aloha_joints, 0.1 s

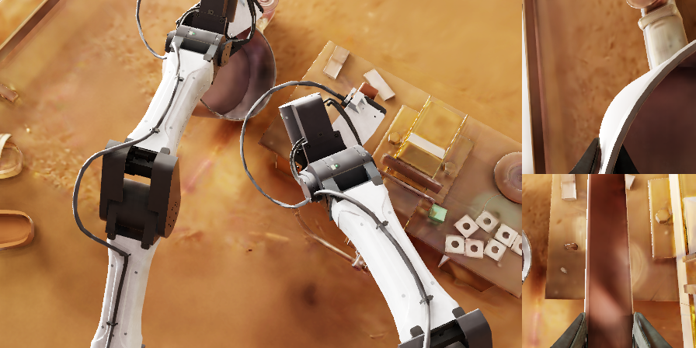R joints 34 106 93 -49 23 52, 409 -30 292, 57 -8 -82, -35 -92 -16, 30. L joints -5 141 126 -36 -17 41, 629 230 214, 63 24 -74, -42 -70 -58, 8. Camera 4 6 1226, 34 7 -94, 20 -98 0
[-0.082, 2.467, 2.207, -0.624, -0.296, 0.710, 0.09, 0.595, 1.849, 1.623, -0.862, 0.398, 0.914, 0.30]

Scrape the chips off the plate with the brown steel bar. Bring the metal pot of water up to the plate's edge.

[-0.089, 2.452, 2.183, -0.608, -0.305, 0.709, 0.00, 0.595, 1.852, 1.603, -0.844, 0.405, 0.909, 0.00]
